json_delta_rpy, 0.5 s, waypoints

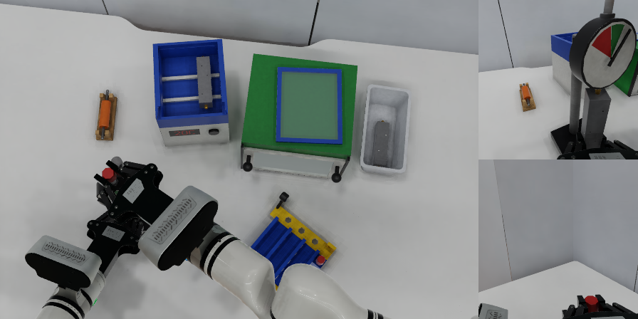R 331 209 235, 48 82 -30, 86 -51 0, 17. L 319 214 51, 84 -20 -50, -23 -97 0, 22. Camera 115 3 1025, 31 4 -95, 12 -99 0

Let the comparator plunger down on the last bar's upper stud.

{"right": {"position": {"x": 0.0, "y": 0.2, "z": 0.3}, "rotation": {"roll": 0.0, "pitch": 0.0, "yaw": 0.1}, "grip": 0.00}, "left": {"position": {"x": 6.3, "y": -1.7, "z": -7.7}, "rotation": {"roll": -0.1, "pitch": 0.3, "yaw": 0.1}, "grip": 0.00}}
